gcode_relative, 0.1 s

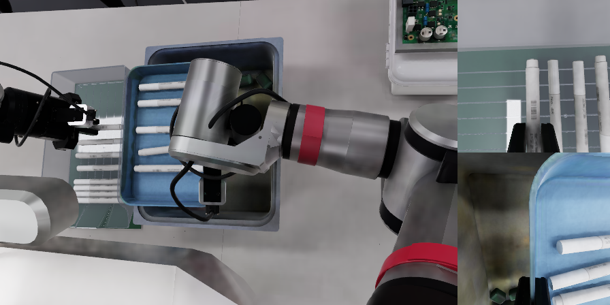R 240 31 154, -1 23 -97, -4 97 23, 2. L 291 360 53, 1 -42 -91, -100 -4 0, 12. Camera 134 -186 856, 13 26 -96, 7 -96 -26

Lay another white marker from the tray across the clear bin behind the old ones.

T1 G91 G1 X0.0 Y0.0 Z0.0 A0.0 B0.0 C0.0 S0.0
T2 G91 G1 X0.8 Y2.0 Z-8.4 A0.1 B-0.1 C0.0 S5.9
